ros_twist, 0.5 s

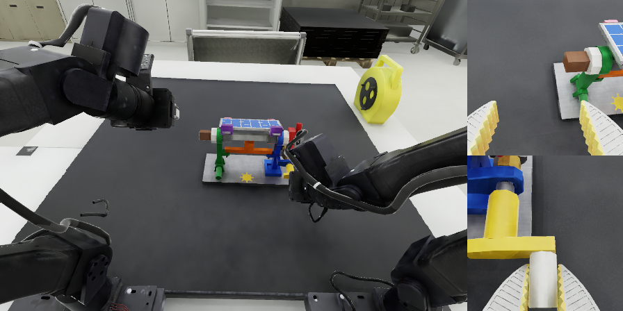R 272 -142 74, 74 -2 -68, 0 -100 3, 14. L 274 182 251, 76 -14 -63, -10 -99 10, 49. Camera -155 38 522, 76 -1 -65, 2 -100 4

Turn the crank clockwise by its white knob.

right_twist: {linear: {x: -0.004, y: 0.018, z: -0.003}, angular: {x: -0.02, y: 0.03, z: 0.01}}
right_gripper: {position: 0.010}
left_twist: {linear: {x: 0.000, y: 0.000, z: 0.000}, angular: {x: 0.00, y: 0.00, z: 0.00}}
left_gripper: {position: 0.050}
